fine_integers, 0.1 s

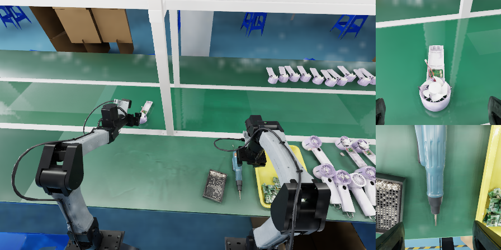R 295 -293 140, -2 0 -100, -5 -100 0, 61. L 562 271 144, 89 -16 -42, -18 -98 0, 94. Camera -57 -54 832, 63 2 -78, 5 -100 1
29468,-29316,13956,-31402,809,257,6134,56159,27119,14380,25622,-2348,16298,9397

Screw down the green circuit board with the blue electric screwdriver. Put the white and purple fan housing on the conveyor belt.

done
